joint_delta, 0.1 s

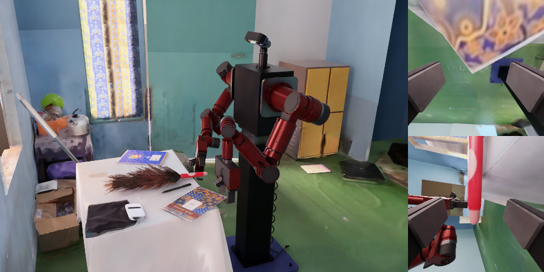R joints 137 -111 0 45 39 7 -87, 397 184 13, 30 94 -18, 8 -21 -97, 71. L joints -114 -89 106 -116 -12 139 -24, 376 437 16, 0 0 -100, 1 -100 0, 78. Camera 901 1617 740, -32 -88 -34, -94 34 0

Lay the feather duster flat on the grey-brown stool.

R517469455440527536521486
